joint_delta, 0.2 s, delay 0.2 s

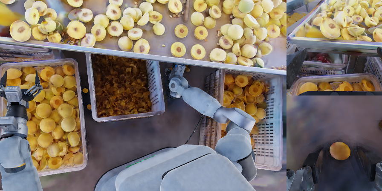R joints -53 53 -13 70 85 -5 44, 447 -400 14, 43 -31 -85, -58 -81 0, 52. L joints 78 -46 -52 -120 -46 35 11, 540 320 534, 92 -29 -28, -30 -95 0, 101. Camera 210 131 1455, 10 -20 -97, -36 -92 16

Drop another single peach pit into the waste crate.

R501503497494495507497448
